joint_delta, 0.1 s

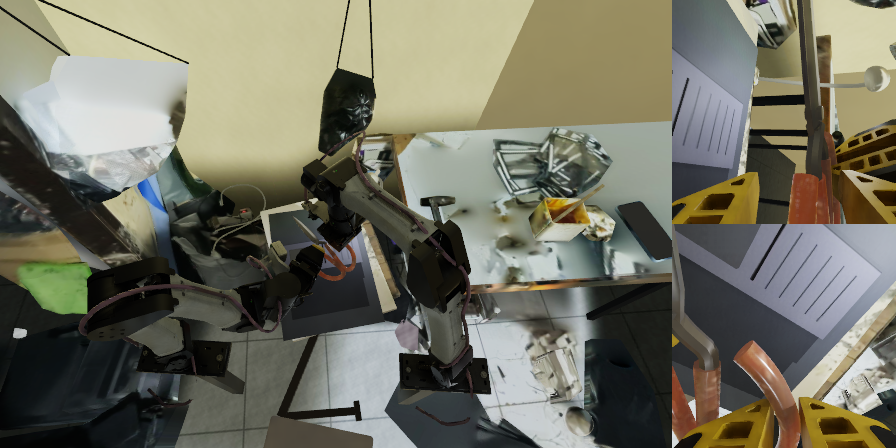R joints 45 115 106 -85 1 -6, 263 -54 134, -4 -6 -100, 77 -64 1, 12. L joints -69 89 25 44 -39 -95, 231 7 118, 86 -45 -26, 16 -23 96, 41. Camera -159 -50 947, 50 2 -86, 6 -100 1

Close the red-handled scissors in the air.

R494502496536491499488 L484465476491518485501
